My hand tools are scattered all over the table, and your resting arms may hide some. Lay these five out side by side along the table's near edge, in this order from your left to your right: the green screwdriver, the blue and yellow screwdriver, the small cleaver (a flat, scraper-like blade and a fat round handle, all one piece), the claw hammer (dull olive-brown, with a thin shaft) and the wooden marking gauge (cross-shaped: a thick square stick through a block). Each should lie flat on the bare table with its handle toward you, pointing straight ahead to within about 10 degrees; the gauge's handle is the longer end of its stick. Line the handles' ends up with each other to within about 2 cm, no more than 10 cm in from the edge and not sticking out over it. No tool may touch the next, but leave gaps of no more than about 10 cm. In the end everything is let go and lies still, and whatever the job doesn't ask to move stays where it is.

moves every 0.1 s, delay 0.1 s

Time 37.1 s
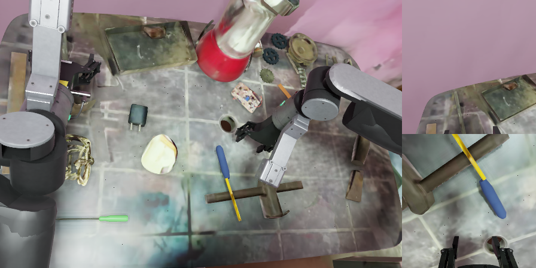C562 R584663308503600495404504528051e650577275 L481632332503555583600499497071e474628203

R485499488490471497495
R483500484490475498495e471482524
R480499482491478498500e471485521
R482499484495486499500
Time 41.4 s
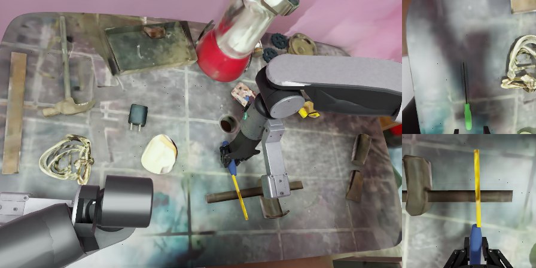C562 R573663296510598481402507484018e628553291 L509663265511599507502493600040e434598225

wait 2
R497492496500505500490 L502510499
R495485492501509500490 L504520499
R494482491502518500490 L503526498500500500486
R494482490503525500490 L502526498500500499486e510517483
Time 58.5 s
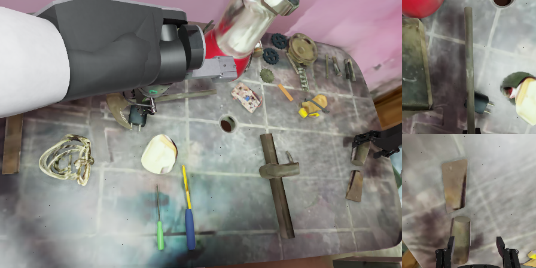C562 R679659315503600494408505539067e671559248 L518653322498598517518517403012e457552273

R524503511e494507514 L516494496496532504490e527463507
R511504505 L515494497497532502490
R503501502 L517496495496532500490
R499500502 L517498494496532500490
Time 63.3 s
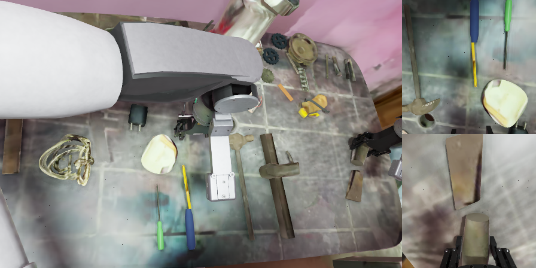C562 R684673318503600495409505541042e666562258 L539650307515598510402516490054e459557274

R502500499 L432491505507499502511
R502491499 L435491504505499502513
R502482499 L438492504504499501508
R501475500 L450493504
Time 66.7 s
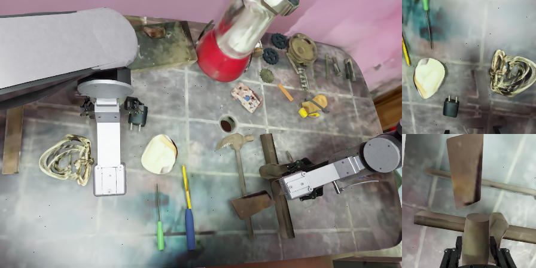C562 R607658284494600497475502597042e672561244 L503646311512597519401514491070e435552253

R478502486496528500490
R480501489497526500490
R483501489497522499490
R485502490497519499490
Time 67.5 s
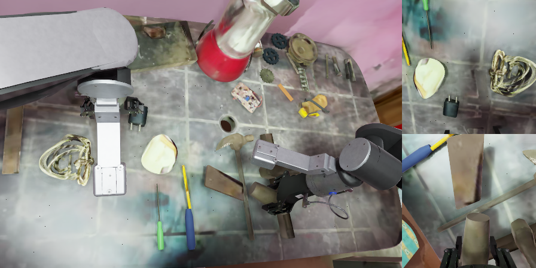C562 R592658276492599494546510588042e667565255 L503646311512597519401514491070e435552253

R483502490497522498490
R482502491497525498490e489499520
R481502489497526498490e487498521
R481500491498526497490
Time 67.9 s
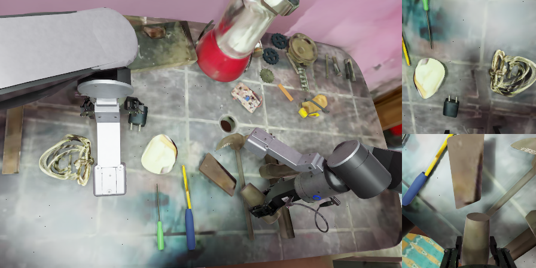C562 R585658273490599492572513568042e665567260 L503646311512597519401514491070e435552253

R483500490498523497490
R484501490498519498490
R485501489499518498490
R484501489500517498490
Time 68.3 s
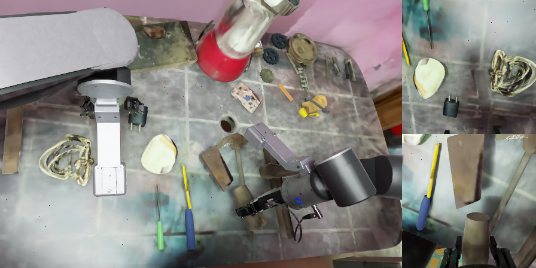C562 R578658270491599493593511535042e659570268 L503646311512597519401514491070e435552253

R479503487501518498490
R474507482502521498490e476532516
R475514480503516499490
R477521482504511499490
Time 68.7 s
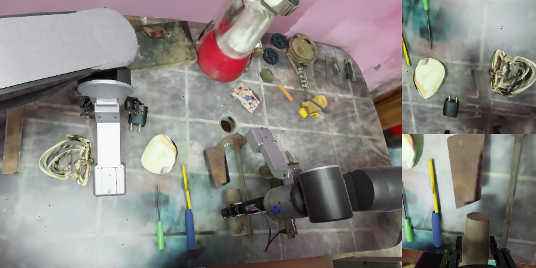C562 R569661267493600502600507507042e652579273 L503646311512597519401514491070e435552253

R487526486501505498490
R493527489
R499522495
R501516496e495500504
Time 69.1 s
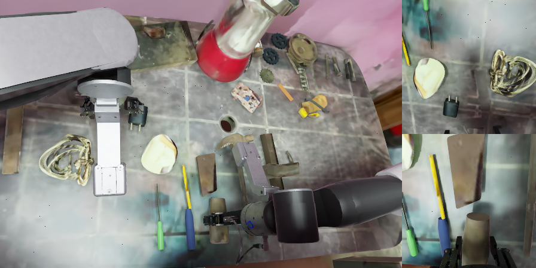C562 R565670264495600503600505502042e645586276 L503646311512597519401514491070e435552253

R500509498500500500514e496497504
R501503500501500500512
R500500500500500500510
hold
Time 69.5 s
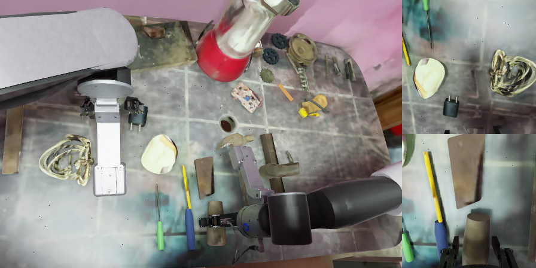C562 R565672264494600503600506502052e644586277 L503646311512597519401514491070e435552253

hold
hold
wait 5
R500487500
R500474500
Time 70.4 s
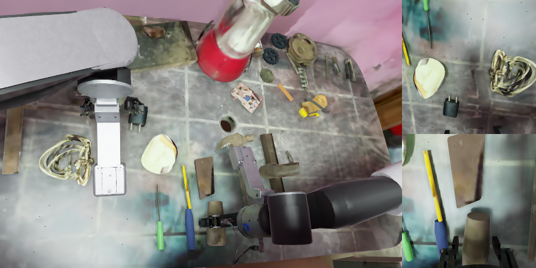C562 R565672263495600503600505502053e645585276 L503646311512597519401514491070e435552253

R505467516
R512468531
R518481552506501501507
R521493564510502502507
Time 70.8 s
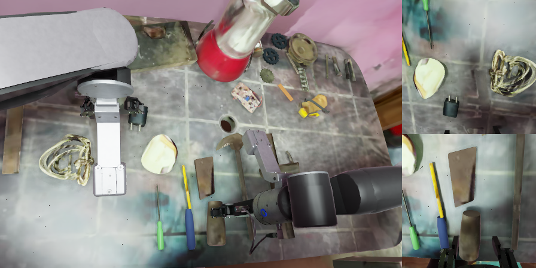C562 R569660273494600504600506504055e652577274 L503646311512597519401514491070e435552253

R529497564512503502508
R534494560514503502505
R546490546514503502506
R555487535513503502505
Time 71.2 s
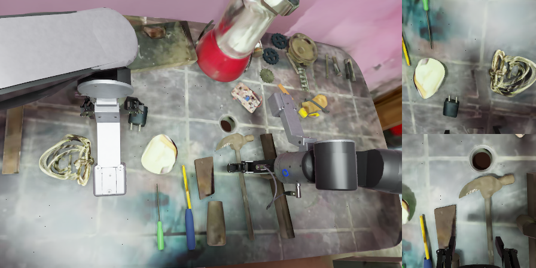C562 R583657297491597524600509504064e663570261 L503646311512597519401514491070e435552253

R559484519511503502506
R559482511510503501500
R549485503505502501500
R539488501
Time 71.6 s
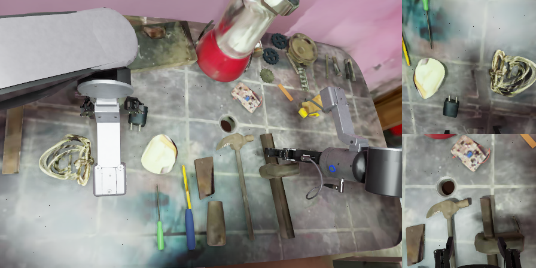C562 R602652303489593536599510503069e673563241 L503646311512597519401514491070e435552253

R520492502
R508497503
hold
hold
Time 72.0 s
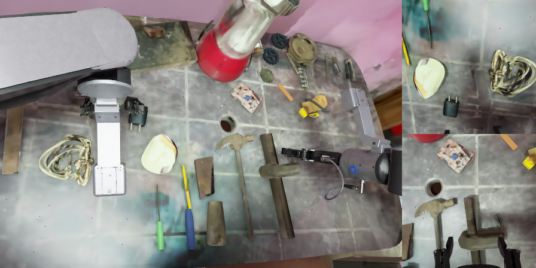C562 R609650303489593536599511502069e675560231 L503646311512597519401514491070e435552253

hold
hold
hold
hold
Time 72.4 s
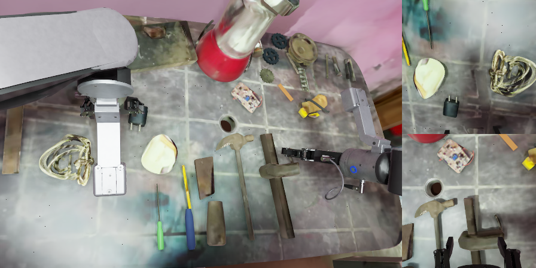C562 R609650303489593536599511502069e675560231 L503646311512597519401514491070e435552253

hold
hold
hold
hold
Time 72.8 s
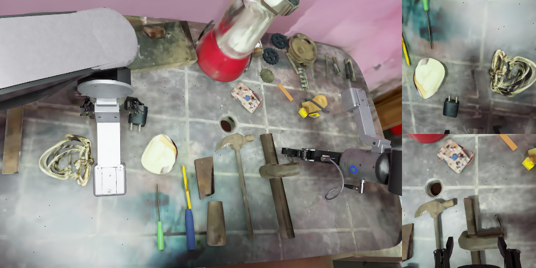C562 R609650303489593536599511502069e675560231 L503646311512597519401514491070e435552253

hold
hold
hold
hold
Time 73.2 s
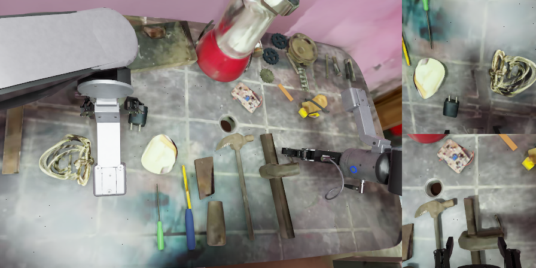C562 R609649303489593536599511502069e675560231 L503646311512597519401514491070e435552253

done
